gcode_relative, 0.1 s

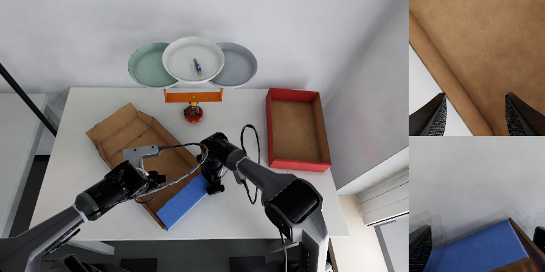R 289 -37 23, -7 8 -99, -96 -29 4, 93. L 235 156 120, 26 6 -96, 20 -98 -1, 54. Camera -3 1 850, 48 -3 -87, 1 -100 3

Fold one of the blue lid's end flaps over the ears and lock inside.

T1 G91 G1 X0.4 Y0.0 Z-0.2 A0.0 B0.0 C0.0 S93.7
T2 G91 G1 X-3.6 Y-7.7 Z-0.2 A-0.2 B-0.5 C-3.8 S54.9
